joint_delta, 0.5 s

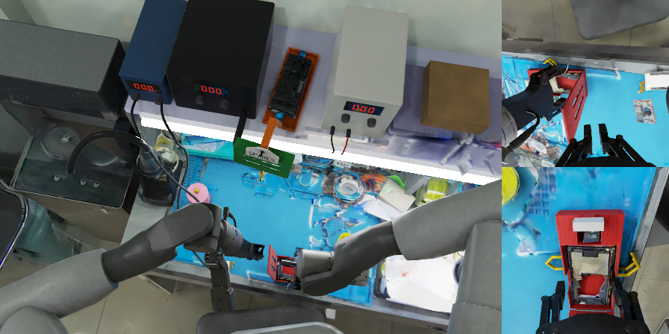R joints 89 27 -129 -115 -86 -46 26, 273 -86 78, 12 6 -99, -98 19 -11, 60. L joints -61 41 77 -115 21 -31 -74, 294 22 189, -7 -34 -94, 19 92 -35, 10. Camera 127 42 1163, 37 -3 -93, -8 -100 0

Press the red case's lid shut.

R511505504488510494503500 L480490526498505510500501
